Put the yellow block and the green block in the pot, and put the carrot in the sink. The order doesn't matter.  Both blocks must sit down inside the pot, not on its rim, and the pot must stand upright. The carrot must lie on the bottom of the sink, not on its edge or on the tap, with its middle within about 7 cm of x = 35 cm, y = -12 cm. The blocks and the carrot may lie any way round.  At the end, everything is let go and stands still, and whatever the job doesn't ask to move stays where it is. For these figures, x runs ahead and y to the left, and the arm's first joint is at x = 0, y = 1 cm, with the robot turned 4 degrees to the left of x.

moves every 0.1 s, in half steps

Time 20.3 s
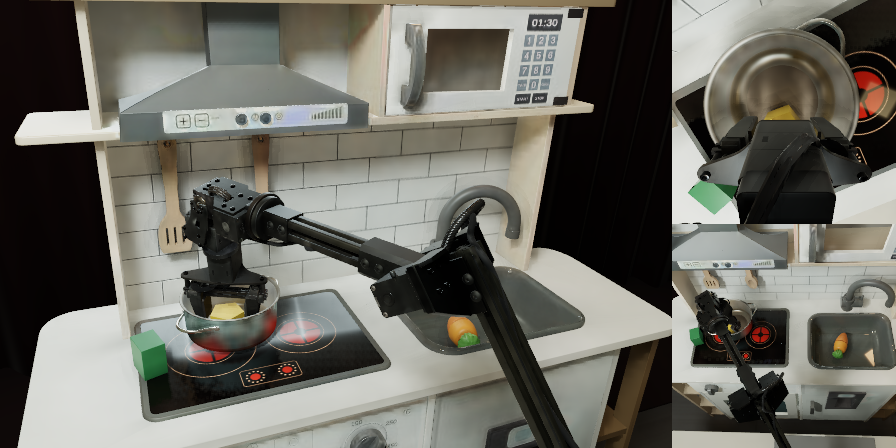C523 R469596399495599516401493510047

R503506503
R503504503
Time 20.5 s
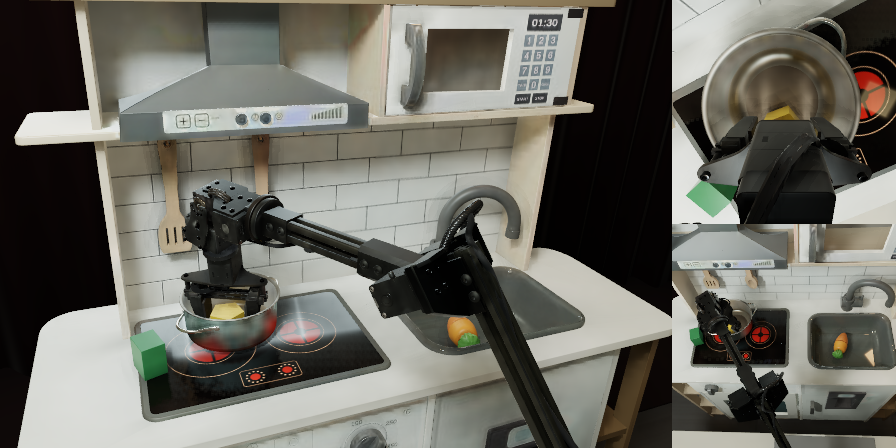C523 R470597400495599516401493510047

hold
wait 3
R496474499510500510500
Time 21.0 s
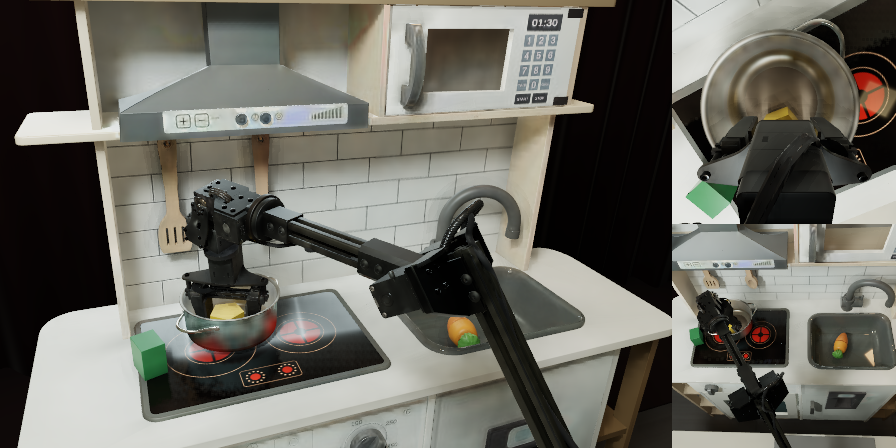C523 R470597400495599516401493510047

R493448496520500519500
R493444496519490518500
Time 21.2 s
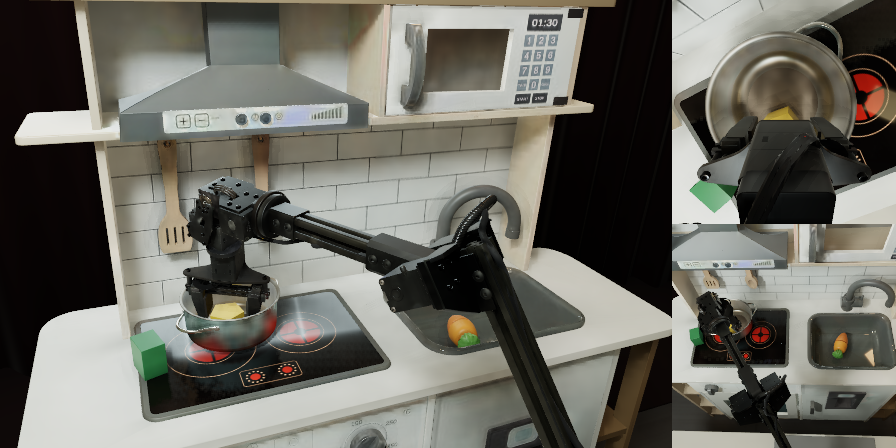C523 R470593400489597520401487509047

R494444497516480512500
R491464494513470507500
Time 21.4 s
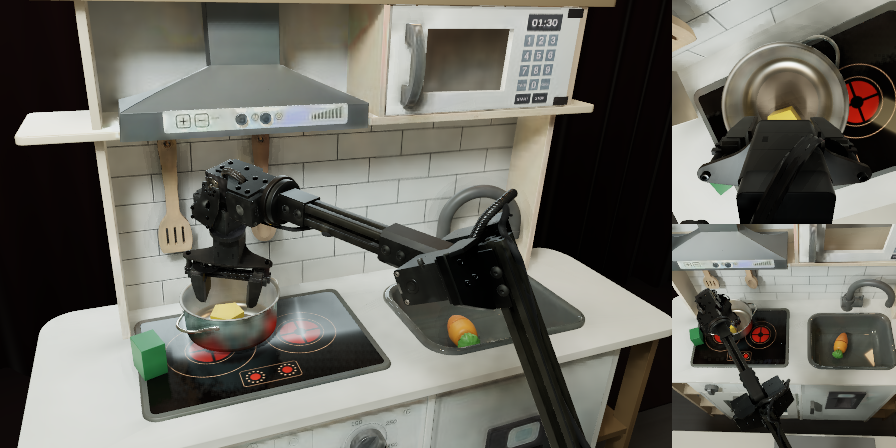C523 R469589400484596524401484500047

R489478489510464504500
R487484487510462504500
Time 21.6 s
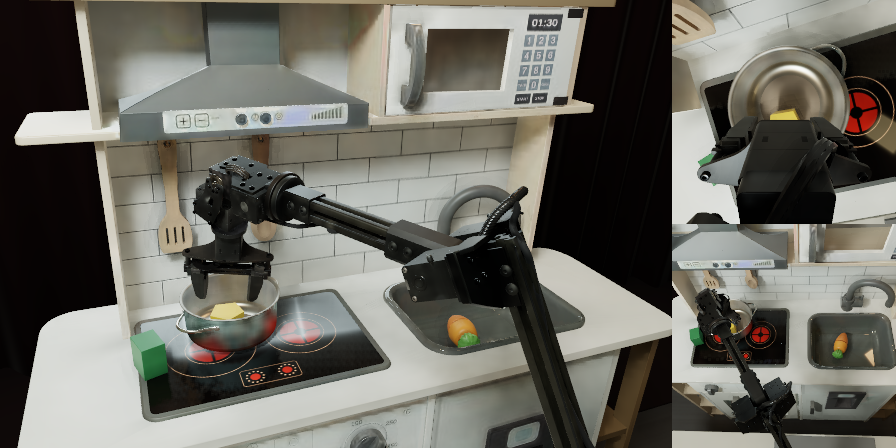C523 R469587400481595525402484487047

R486484486511460503500
R484486485510460501500
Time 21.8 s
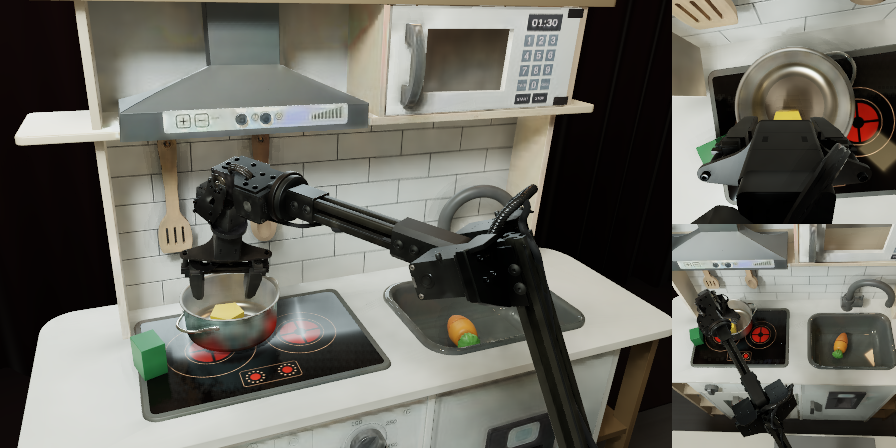C523 R467587399478594525405485472047

R483488483510460501500
R483490483511462503500
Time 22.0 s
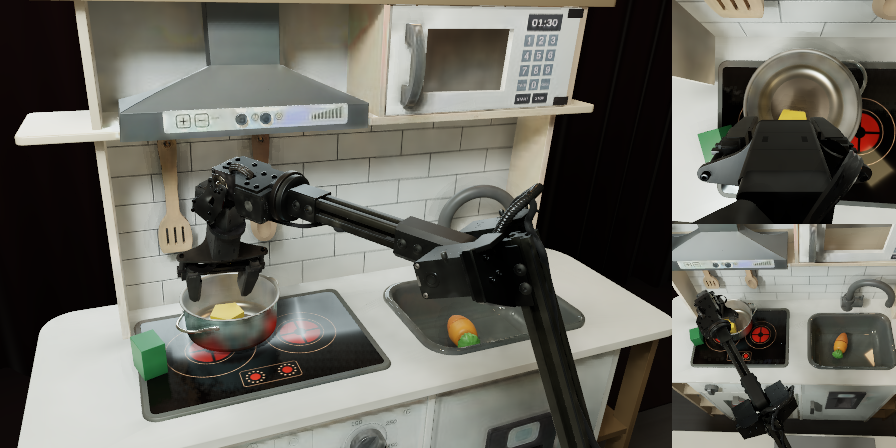C523 R466586398475593525410487458047

R483492483509460503500
R486492486509460503500
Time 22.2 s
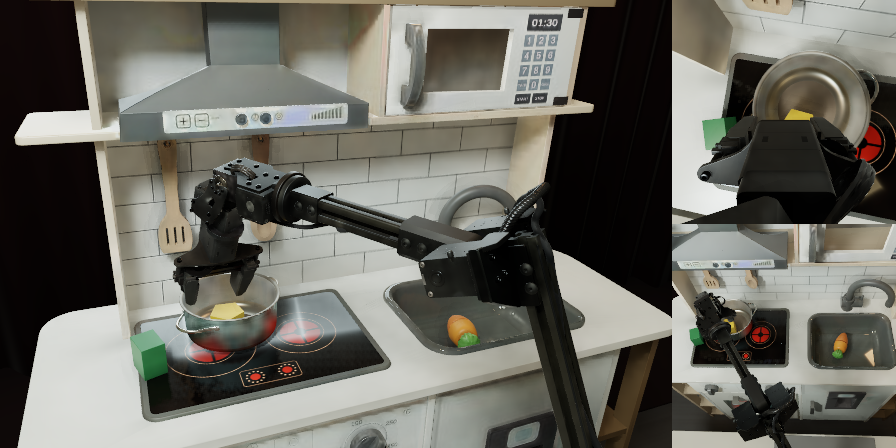C523 R465586397472593524415488448047

R487494487510462501500
R490494490508464500500
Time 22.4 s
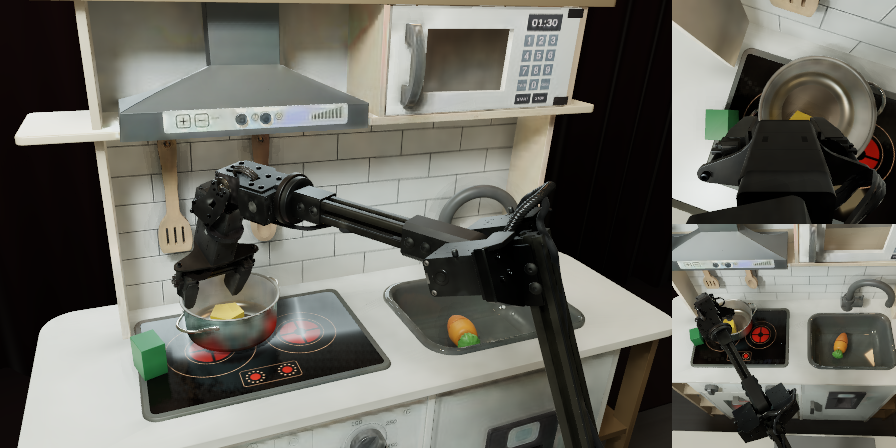C523 R463586396468592522426490434047

R491494494507464501500
R491496494507464501500
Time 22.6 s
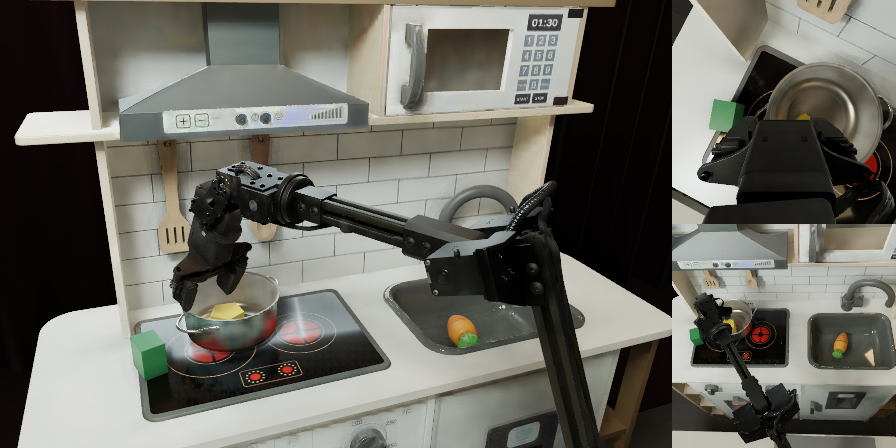C523 R462586395466592519436492423047

R491496492507462501500
R487498490507462501500
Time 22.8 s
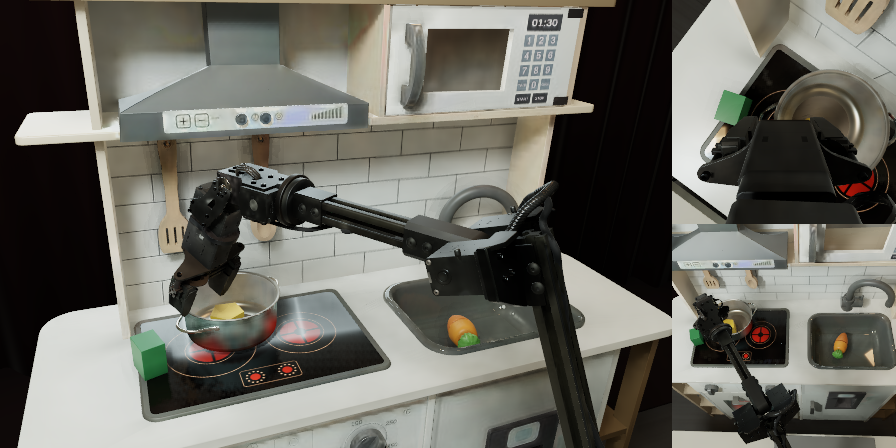C523 R460586393463592516449494414047

R486500495507464501500
R490500493504464499500
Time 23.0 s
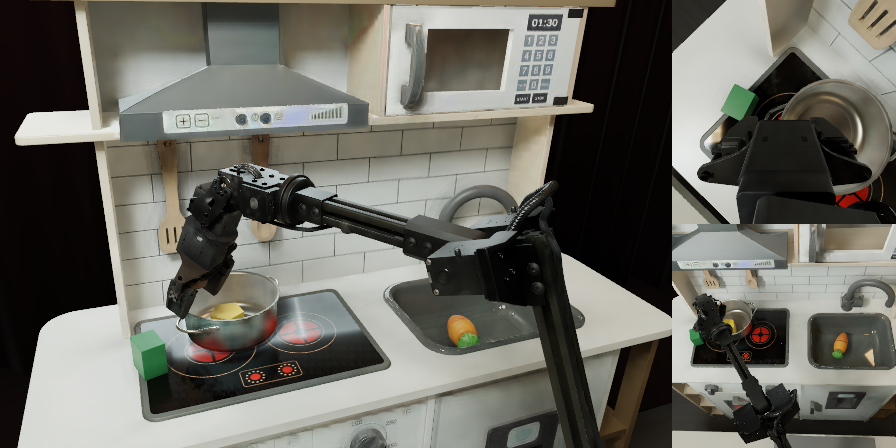C523 R459586392461591513461496408047

R491502492503462497500
R491500492503462500500
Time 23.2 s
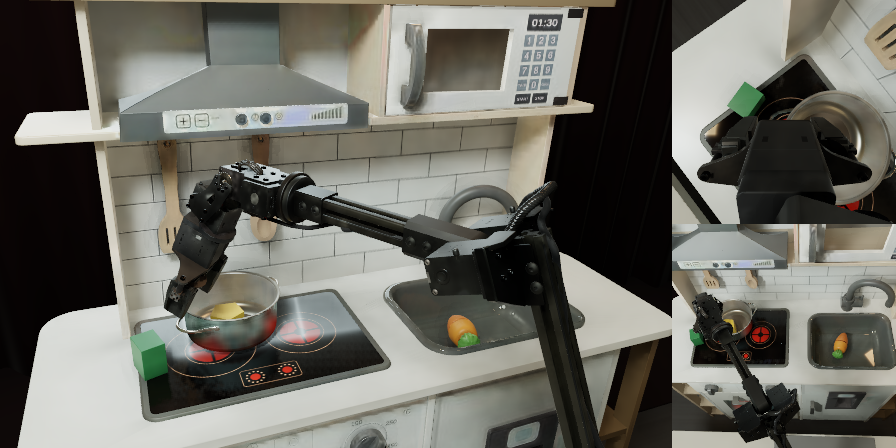C523 R457585391459591509475498403047

R491502492503464500500
R491500494503464500500
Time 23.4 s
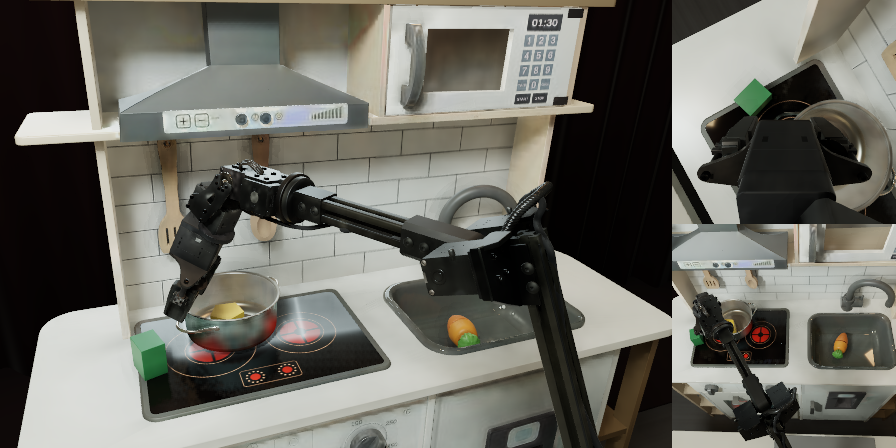C523 R456585390459591504489500401047

R490500493501462499500
R490502493501462499500
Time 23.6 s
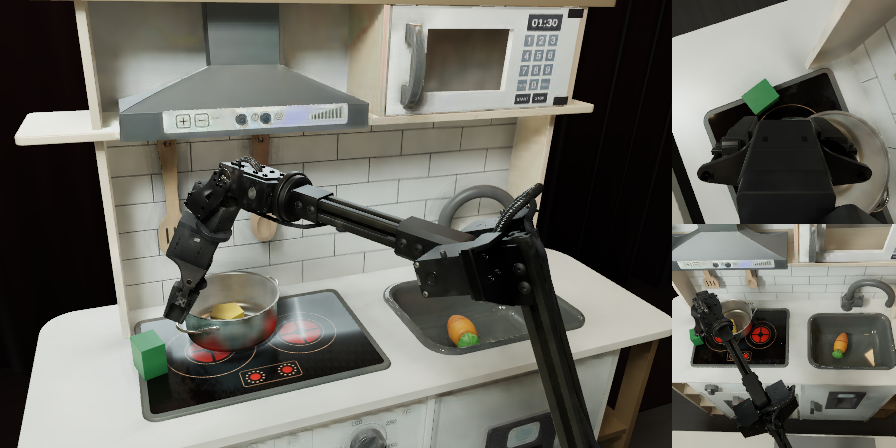C523 R455585389459591499504501400047

R490504493501462499500
R491504492500464497500
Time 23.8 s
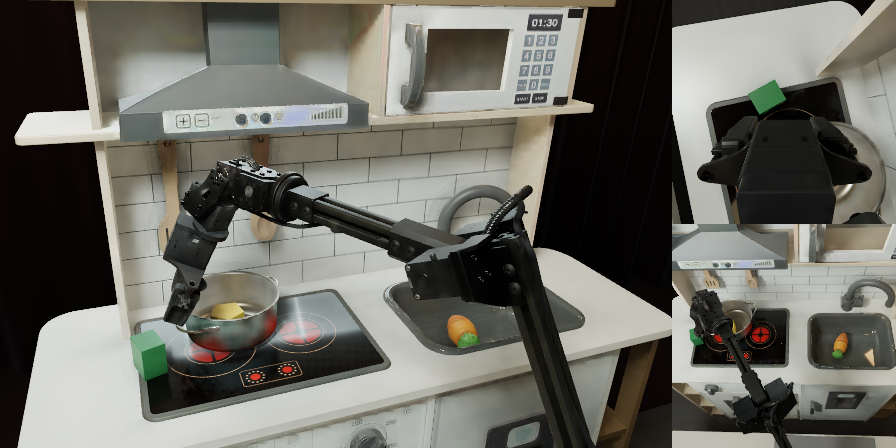C523 R455585388460592495515502401047

R489504492500462497500
R487506490499462496500
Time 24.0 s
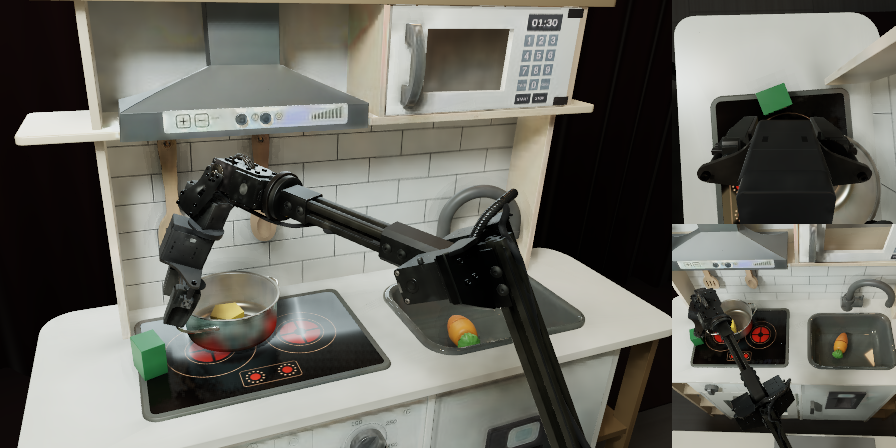C523 R453586386463592489533501405047

R487508490497462497500
R487510487497466497500
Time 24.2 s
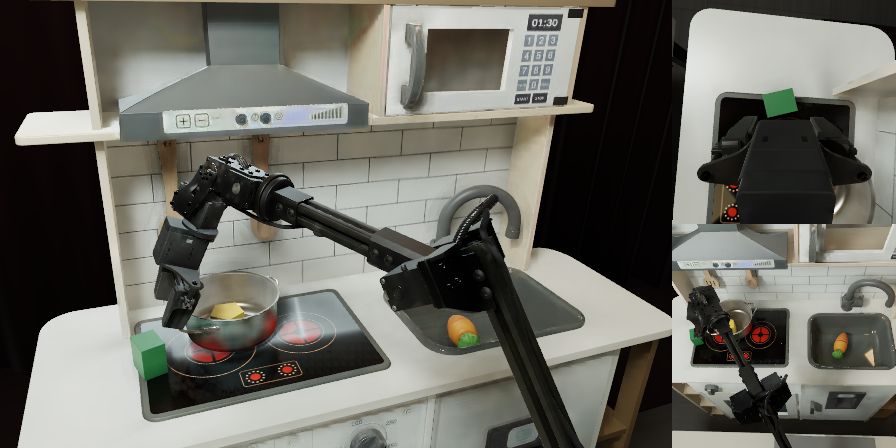C523 R452586385465592484543501410047

R487508487497474497500
R488506486497476497500
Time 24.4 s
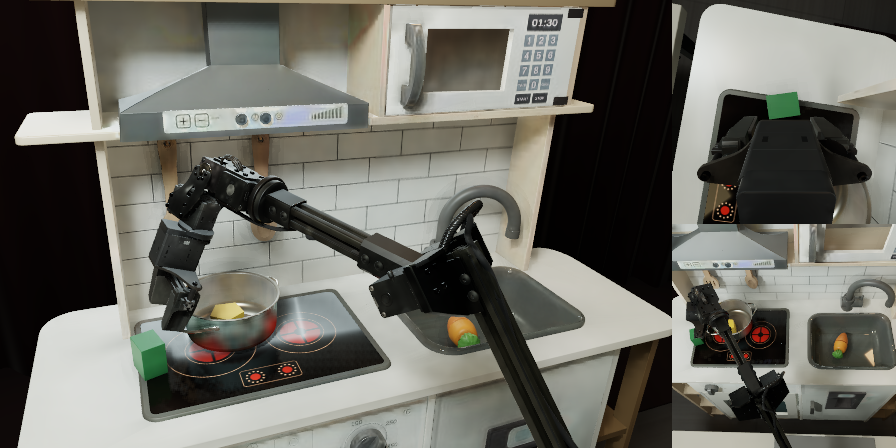C523 R452587384468593480553499415047

R490504490499484499500
R491508492499488496500
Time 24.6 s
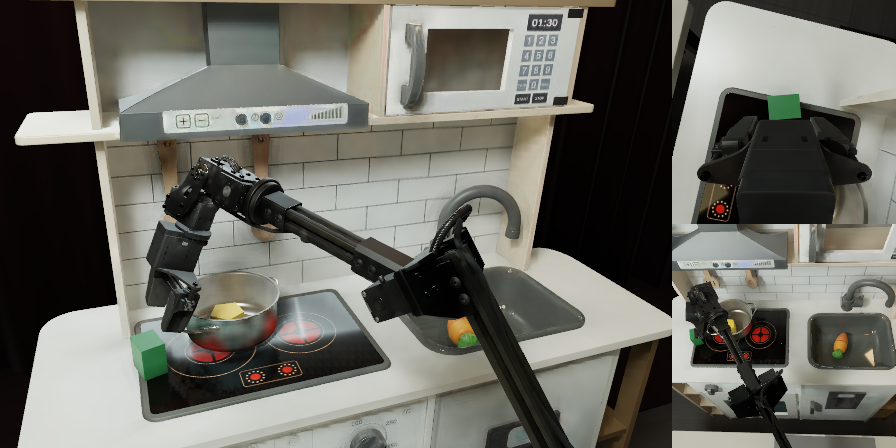C523 R451587384470593478555499417047

R494510492496486493500
R493516490494482492500
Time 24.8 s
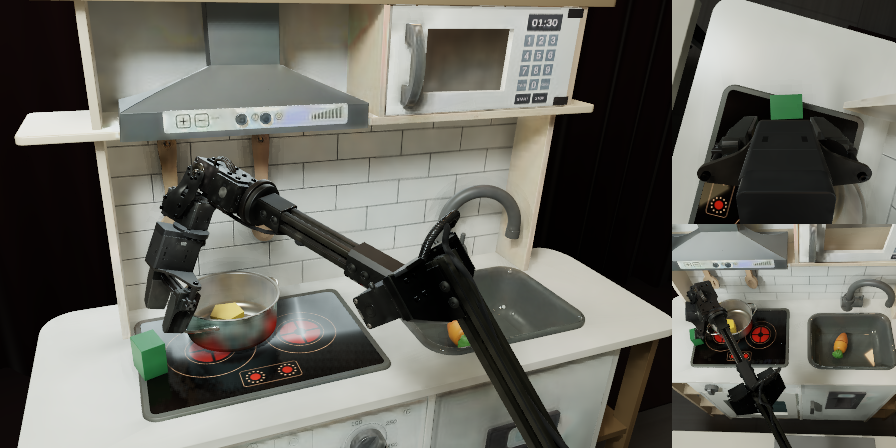C523 R451588384474593475560495420047

R491514492496486496500
R493508493499494499500
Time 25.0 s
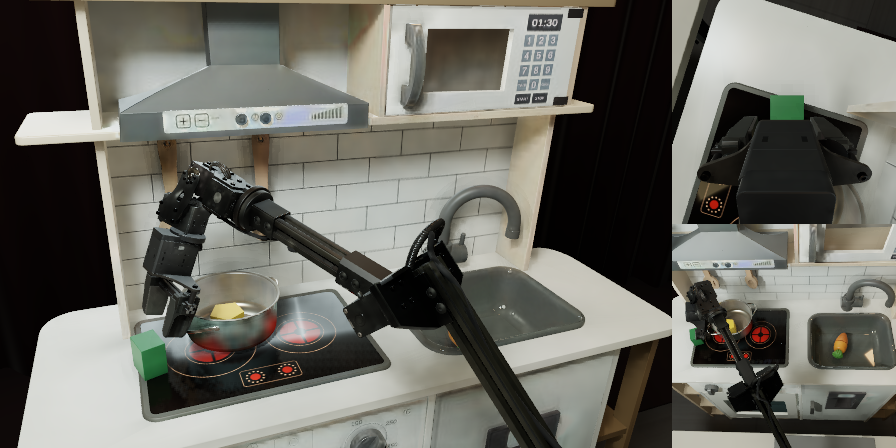C523 R451590384476593473563493422047

R494502492
R496498493
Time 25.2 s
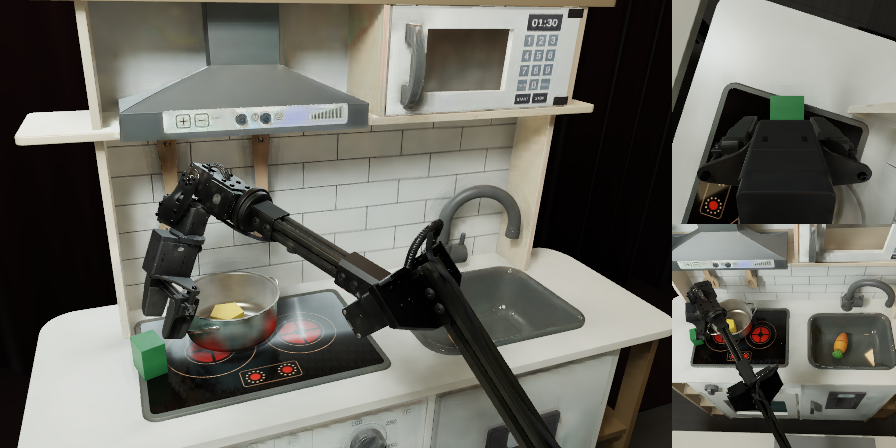C523 R451590383476593473563493422047

R496496493
R496498493
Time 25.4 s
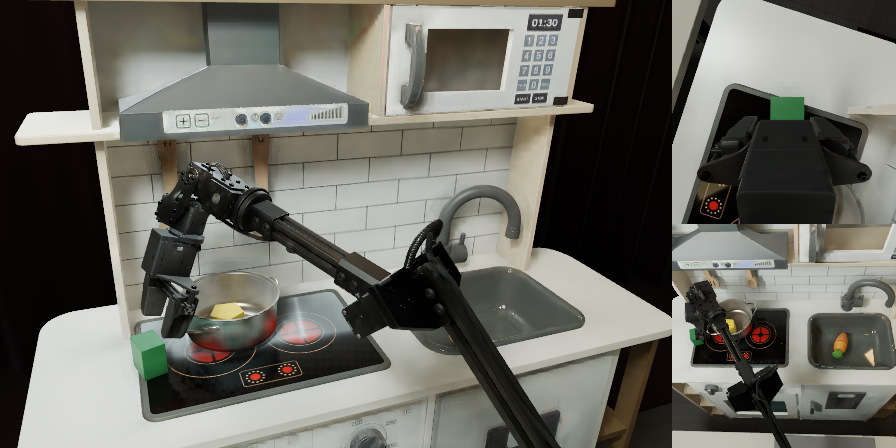C523 R451590383476593473563494423047

R497500494
hold
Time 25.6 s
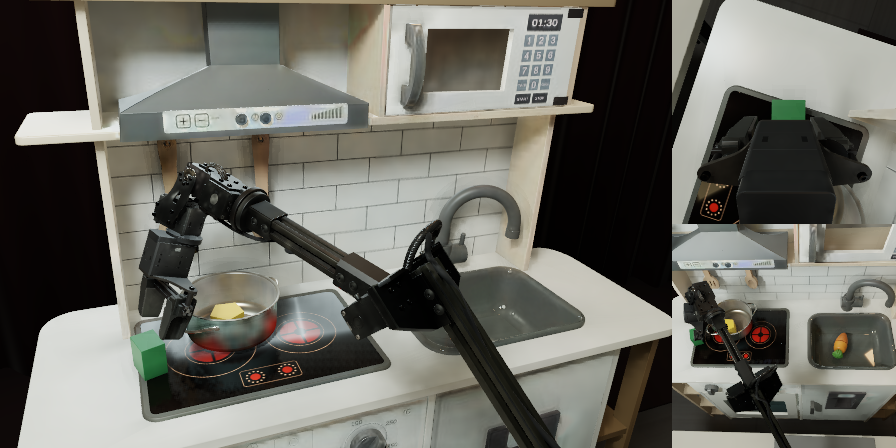C523 R450589383476593473564494423047

hold
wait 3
R499510501503502500500
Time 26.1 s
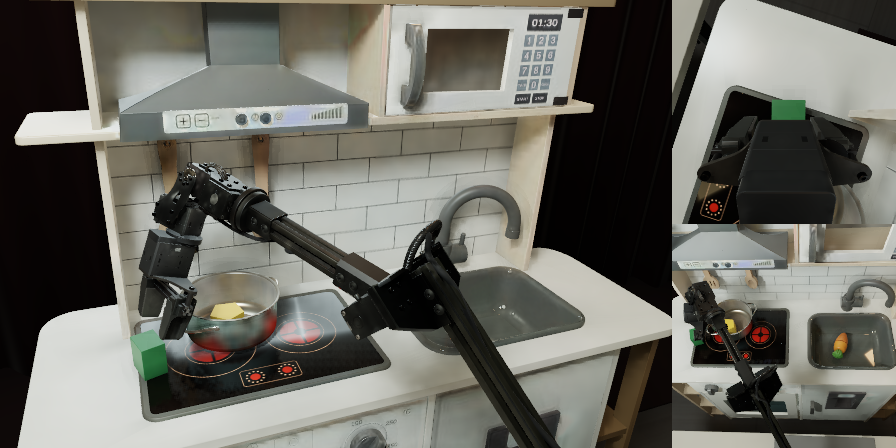C523 R450590382477593472564493423047

R494520500
R490526496
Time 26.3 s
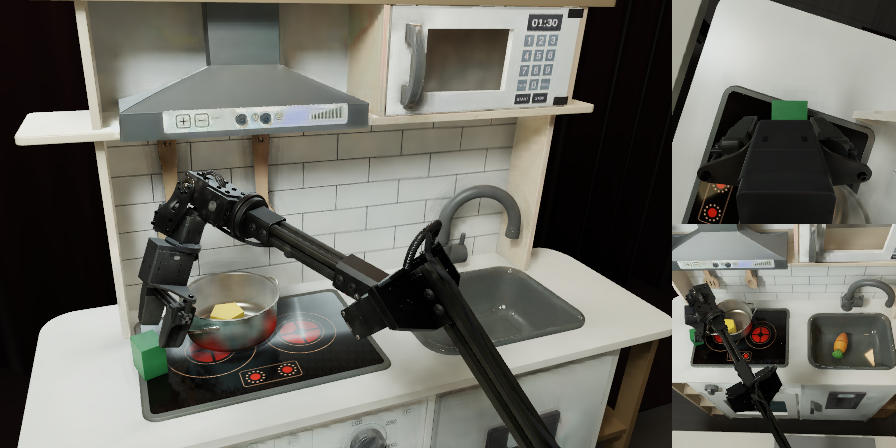C523 R450592382477593472563492423047

R487532493
R490530493
